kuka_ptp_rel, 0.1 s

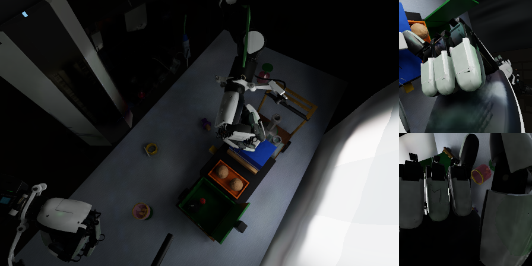R joints -77 -27 36 16 54 -115, 391 -327 150, 25 -24 -94, -71 -71 -1, 25, tips 39 93 67, 40 43 72, 23 74 8, 39 72 -5, 53 72 -17. L joints 15 -64 82 96 -44 50, 563 139 207, 52 -2 -85, -3 -100 0, 17, tips 31 -94 70, 31 -51 72, 20 -74 9, 32 -73 -5, 47 -73 -20. Camera 578 -108 717, -26 32 -91, 77 63 0

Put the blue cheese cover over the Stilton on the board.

R: GRIP(29.4)
L: PTP_REL {A1 0.35, A2 -0.07, A3 0.01, A4 -0.29, A5 0.11, A6 0.24}
L: GRIP(0.0)
